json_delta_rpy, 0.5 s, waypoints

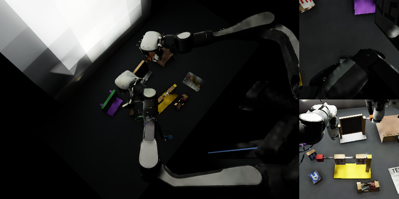R 561 -62 102, -7 58 -81, 99 11 0, 17, tips -48 -93 64, -48 -50 69, -30 -74 2, -42 -74 -12, -52 -71 -29. L 535 108 61, 2 -26 -97, 100 7 0, 17, tips 12 -90 76, 12 -47 77, 18 -73 14, 36 -72 6, 55 -70 -2. Camera 239 317 1011, 19 -21 -96, -76 -65 0

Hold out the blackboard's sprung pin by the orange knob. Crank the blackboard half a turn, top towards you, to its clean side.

{"right": {"position": {"x": 0.1, "y": 0.1, "z": 0.0}, "rotation": {"roll": -0.4, "pitch": 0.0, "yaw": -0.8}, "grip": 0.00, "thumb": {"thumb_x": 0.0, "thumb_y": -0.1, "thumb_z": 0.0}}, "left": {"position": {"x": 10.8, "y": 1.8, "z": -0.9}, "rotation": {"roll": 0.3, "pitch": -0.1, "yaw": 1.1}, "grip": 0.00}}
